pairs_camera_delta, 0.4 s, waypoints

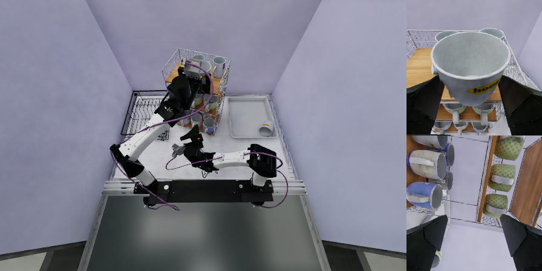R -38 -17 845, -23 -77 60, -16 -58 -80, 91. L -12 -265 674, 33 -86 38, 94 29 -16, 81. Camera 956, -1 -50 -87

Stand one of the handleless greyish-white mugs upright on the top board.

R: rotation rx=+0.0 ry=+0.0 rz=+0.0 grip=+1 | L: position x=+6 y=-17 z=+16 rotation rx=+0.8 ry=+0.6 rz=+0.2 grip=-41
